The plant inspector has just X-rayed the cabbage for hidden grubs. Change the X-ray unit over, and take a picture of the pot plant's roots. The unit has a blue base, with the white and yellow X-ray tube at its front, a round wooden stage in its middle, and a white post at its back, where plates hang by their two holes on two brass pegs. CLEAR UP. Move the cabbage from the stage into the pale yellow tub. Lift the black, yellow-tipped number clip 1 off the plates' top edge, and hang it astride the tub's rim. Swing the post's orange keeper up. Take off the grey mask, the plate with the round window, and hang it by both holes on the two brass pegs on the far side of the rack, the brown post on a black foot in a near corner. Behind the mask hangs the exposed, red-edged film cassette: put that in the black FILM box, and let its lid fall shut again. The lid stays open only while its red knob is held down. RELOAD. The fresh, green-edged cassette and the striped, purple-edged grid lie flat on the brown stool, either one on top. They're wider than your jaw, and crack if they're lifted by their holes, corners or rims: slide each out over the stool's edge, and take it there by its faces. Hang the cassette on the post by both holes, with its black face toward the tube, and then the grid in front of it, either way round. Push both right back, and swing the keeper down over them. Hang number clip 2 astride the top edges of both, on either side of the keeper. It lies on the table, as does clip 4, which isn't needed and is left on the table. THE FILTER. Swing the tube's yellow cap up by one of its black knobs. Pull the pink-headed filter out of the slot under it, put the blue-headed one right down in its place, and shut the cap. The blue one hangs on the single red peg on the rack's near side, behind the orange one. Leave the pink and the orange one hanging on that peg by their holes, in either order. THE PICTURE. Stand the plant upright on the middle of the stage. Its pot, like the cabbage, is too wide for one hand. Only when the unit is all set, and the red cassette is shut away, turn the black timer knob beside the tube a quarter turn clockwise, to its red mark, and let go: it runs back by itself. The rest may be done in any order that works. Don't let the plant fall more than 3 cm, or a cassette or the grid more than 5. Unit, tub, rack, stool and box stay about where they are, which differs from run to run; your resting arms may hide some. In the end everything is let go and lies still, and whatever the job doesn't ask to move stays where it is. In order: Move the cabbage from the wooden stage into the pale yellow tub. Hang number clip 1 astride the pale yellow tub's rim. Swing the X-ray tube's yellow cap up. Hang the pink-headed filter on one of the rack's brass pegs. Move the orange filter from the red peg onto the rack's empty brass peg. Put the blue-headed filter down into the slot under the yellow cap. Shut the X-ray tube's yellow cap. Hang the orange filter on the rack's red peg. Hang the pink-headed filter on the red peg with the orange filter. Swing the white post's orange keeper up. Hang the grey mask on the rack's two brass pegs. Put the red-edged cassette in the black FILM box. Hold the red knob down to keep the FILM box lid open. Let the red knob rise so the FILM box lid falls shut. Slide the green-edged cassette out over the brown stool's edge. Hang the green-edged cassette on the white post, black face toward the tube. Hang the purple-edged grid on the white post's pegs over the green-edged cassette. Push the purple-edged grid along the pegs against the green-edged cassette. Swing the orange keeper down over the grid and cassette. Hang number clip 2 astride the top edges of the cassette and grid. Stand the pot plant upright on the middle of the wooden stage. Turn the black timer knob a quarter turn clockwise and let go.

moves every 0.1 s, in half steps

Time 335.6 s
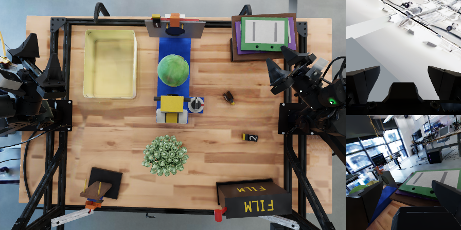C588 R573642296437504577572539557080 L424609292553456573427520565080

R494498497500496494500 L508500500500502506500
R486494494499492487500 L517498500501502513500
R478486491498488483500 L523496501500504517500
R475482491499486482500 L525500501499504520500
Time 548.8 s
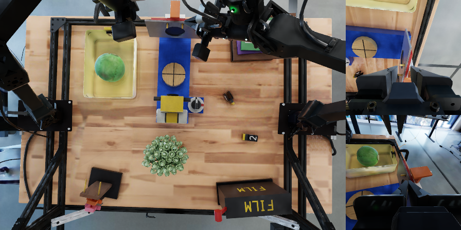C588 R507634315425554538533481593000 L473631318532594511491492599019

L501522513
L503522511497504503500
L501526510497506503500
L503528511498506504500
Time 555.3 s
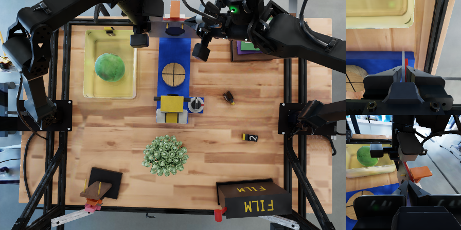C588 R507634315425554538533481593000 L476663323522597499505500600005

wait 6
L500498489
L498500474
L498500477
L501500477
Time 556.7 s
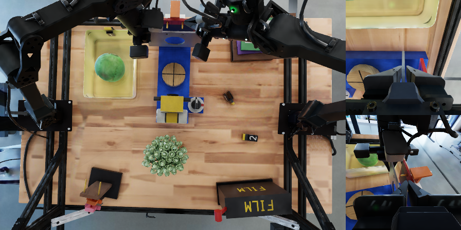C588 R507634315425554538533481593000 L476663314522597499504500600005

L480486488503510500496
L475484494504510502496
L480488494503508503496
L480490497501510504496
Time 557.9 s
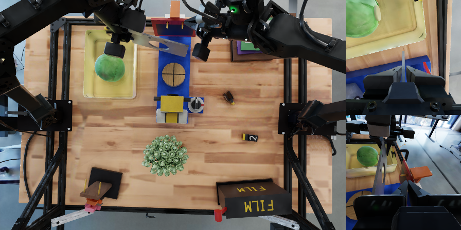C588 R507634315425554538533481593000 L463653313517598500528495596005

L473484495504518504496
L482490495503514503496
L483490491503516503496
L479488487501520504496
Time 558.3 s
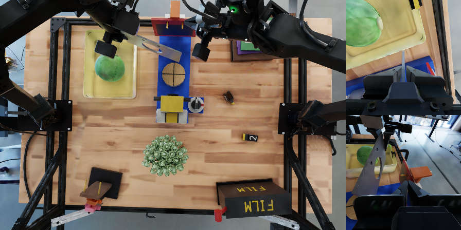C588 R507634315425554538533481593000 L459650312515599500539494592005

L475484485503522506496
L480488488504518504496
L483490488503520503496
L482490484501524504496
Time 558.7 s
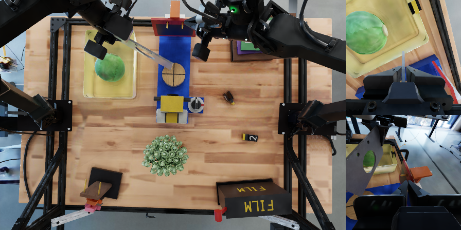C588 R507634315425554538533481593000 L455648310513599500551493586005

L479488481503526506496
L479490478503528506496
L479490478503528506496
L484492480503526506496
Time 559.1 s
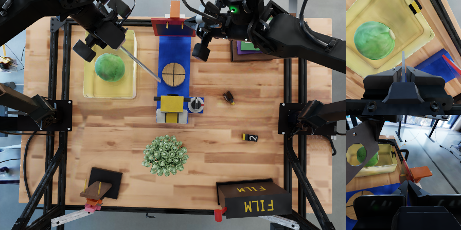C588 R507634315425554538533481593000 L451645306510600499567494574005

L486494477503528506496
L487494474501530504496
L488494478501526504496
L489496477501528504496
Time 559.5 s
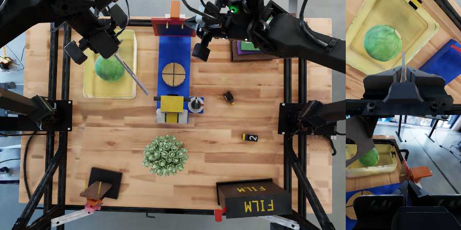C588 R507634315425554538533481593000 L449644301507600499580495560005

L489496474501530504496
L492498477501524504496
L494498476501526504496
L494498473500530506496
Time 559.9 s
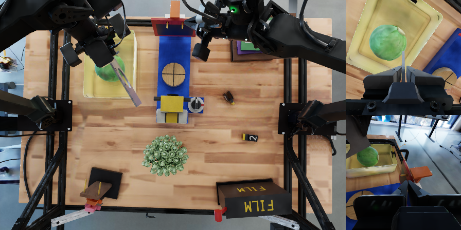C588 R507634315425554538533481593000 L448643297504600499589497545005

L493500479498526504496
L495500477500526503496
L495500474501530504496
L498500477500526503496
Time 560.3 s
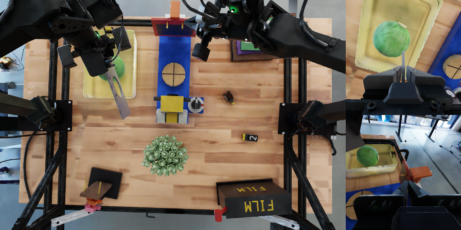C588 R507634315425554538533481593000 L447643292501600498597499526005

L498500477498526504496
L498502474501528504496
L499502476500526503496
L498504474498526504496
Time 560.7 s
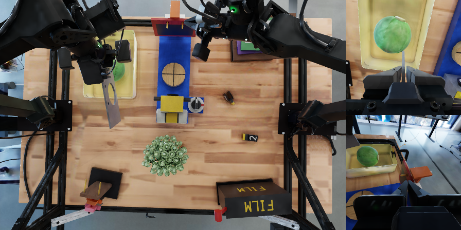C588 R507634315425554538533481593000 L447643288499600498600501509005

L499504473498528504496
L501502475500526503496
L501502477500526503496
L501504475498528504496
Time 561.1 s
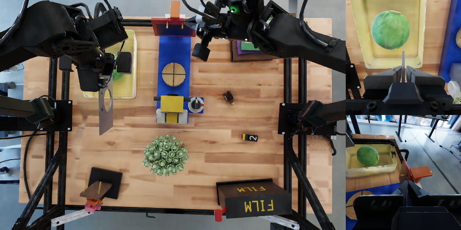C588 R507634315425554538533481593000 L448643283497600498600503491005

L502506473498526504496
L503504475500526503496
L504504472500528503496
L502504473500526503496
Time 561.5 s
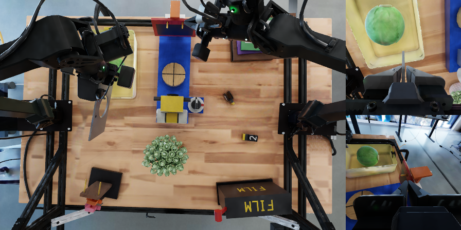C588 R507634315425554538533481593000 L448644278494600498596505473005

L503506475497526503496
L504506472498526504496
L505506470498528504496
L506506472500526503496
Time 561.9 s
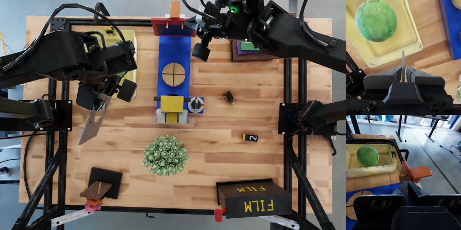C588 R507634315425554538533481593000 L450645272492600498590506456005

L505508473498524504496
L505508470497526503496
L503506480499518501496
L503506480499516501496
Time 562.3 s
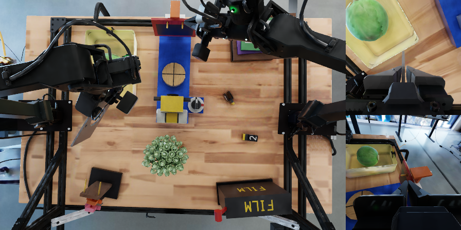C588 R507634315425554538533481593000 L450646267490599498582507443005

L505506476499520501496
L506506472500524503496
L503506477500520503496
R490500496499498499500 L503506477497518503496
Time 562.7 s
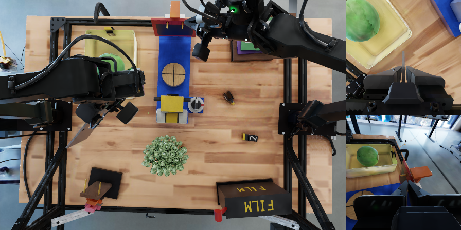C588 R507634315425554538533481593000 L452647262489599499574508433005

R479500487499494499500 L505508476497518503496
R474498484499492501500 L506508472500520503496
R476500487499492501500 L508508473499520501496
R475500485499492501500 L505504479499516501496
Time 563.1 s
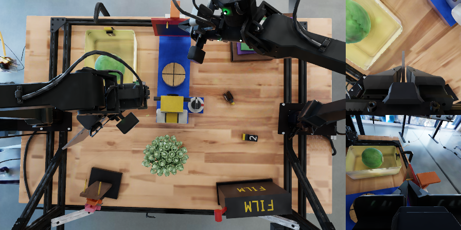C588 R502634313423554534529482594000 L453648257487599499564508424005

R474500484500492500500 L503504483499512501496
R474502484499492499500 L503504483499512501496
R474502484497492500500 L505506482499512501496
R475500482499490501500 L505506485499512501496
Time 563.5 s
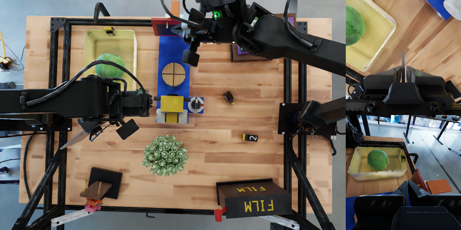C588 R497634310421554529523483596000 L454649254486599500558508419005

R475500482499490501500 L505504485499510501496
R474500484497492500500 L503504483499510501496
R479502487499494499500 L503504486500510500496
R481502485499494499500 L503504486499510501496
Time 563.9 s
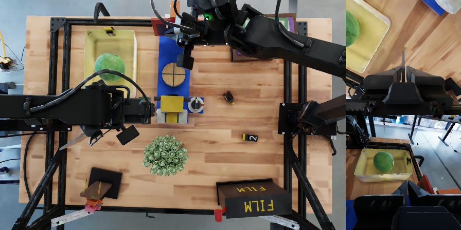C588 R492635307420555524518484597000 L454650251486599500553507415005

R478502482499492501500 L503506483499510501496
R476502481499492501500 L503504483499510501496
R478502480497492500500 L503506483499510501496
R476502481497492500500 L502506482500510503496
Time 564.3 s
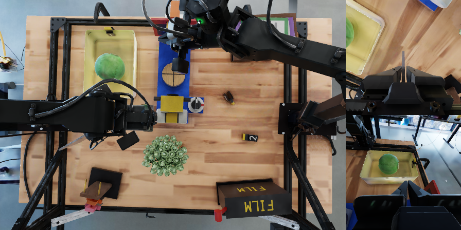C588 R488635303418555519513486598000 L455651248485599500547507412005

R476504481497492500500 L503506480499512501496
R476502481500492500500 L502504482499512501496
R478500482500492500500 L502504484499510501496
R479502481499492501500 L503506483500510500496
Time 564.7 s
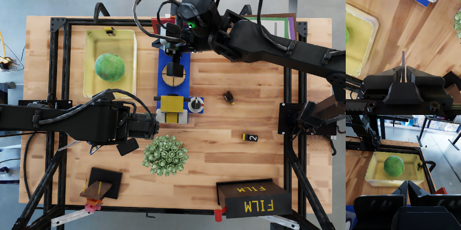C588 R483635300417555514508486599000 L456652244484599500541507409005

R479502478499492501500 L503508480499510501496
R479504478497492500500 L505506479499512501496
R477502478499492499500 L503506480500510503496
R477502478497492500500 L503504480499510501496
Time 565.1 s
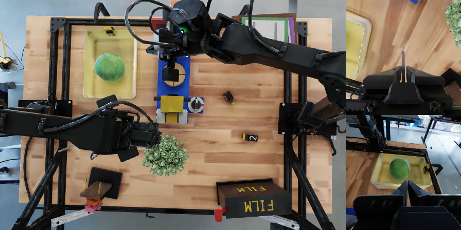C588 R479636295417555509502488599000 L457653240484599501534507406005

R478502480499492501500 L502506479499510501496
R479504478499490501500 L502506479499510501496
R481502480500492500500 L503506480499510501496
R481502477499492499500 L502506479499510501496
